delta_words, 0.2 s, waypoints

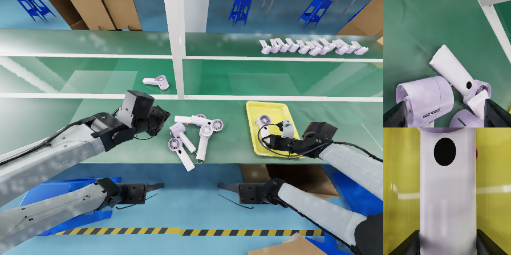R 405 523 187, -13 86 50, 98 18 -5, 42. L -118 423 247, 30 77 57, 58 -62 53, 63. Camera 550, 2 90 44, 100 -2 0

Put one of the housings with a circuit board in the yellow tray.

R left 5 up 2 away 6 tipaway 2 ccw 1 tipleft 1 open 35 L right 9 down 14 near 52 tipnear 6 cw 6 tipleft 4 close 1
